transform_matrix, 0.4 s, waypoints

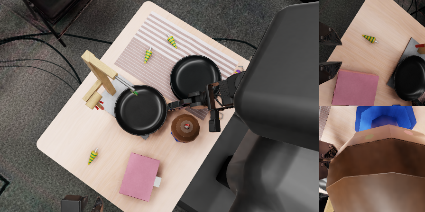R 248 -40 41, 61 51 -61, 47 39 79, 4. L 267 373 205, 22 -37 -90, -87 -50 0, 33. Camera 162 154 1058, 12 -17 -98, -83 -56 0
right matrix: -0.639 0.466 0.612 0.248 0.769 0.389 0.507 -0.040 -0.002 0.795 -0.607 0.041; gripper: 0.004
left matrix: 0.451 -0.865 0.218 0.267 -0.783 -0.501 -0.370 0.373 0.429 -0.004 -0.903 0.205; gripper: 0.033

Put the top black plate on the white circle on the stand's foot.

right matrix: -0.644 0.461 0.611 0.243 0.765 0.390 0.513 -0.036 -0.002 0.797 -0.604 0.041; gripper: 0.000
left matrix: 0.452 -0.866 0.216 0.266 -0.783 -0.501 -0.368 0.373 0.427 -0.003 -0.904 0.205; gripper: 0.034
